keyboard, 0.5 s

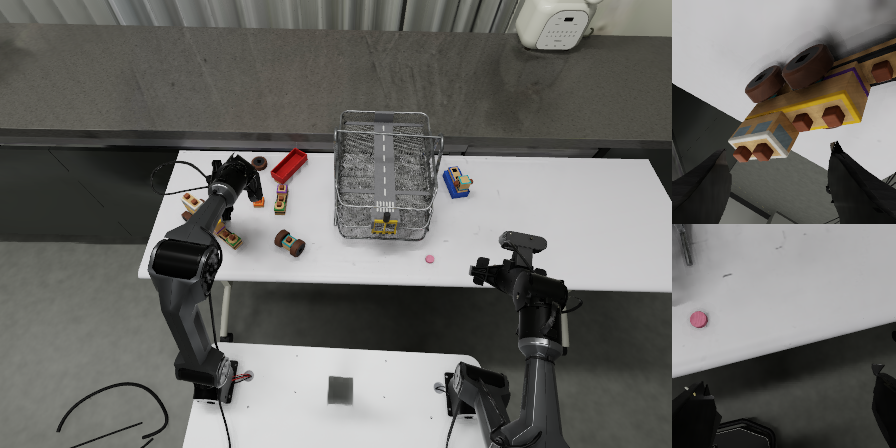R 354 735 327, 14 83 53, 97 -1 -24, 87. L -327 782 563, -53 81 24, 20 40 -89, 53. Camera 938, -1 85 53, 100 1 0

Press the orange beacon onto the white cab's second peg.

L> d19 f5 w11 i6 q14 l12
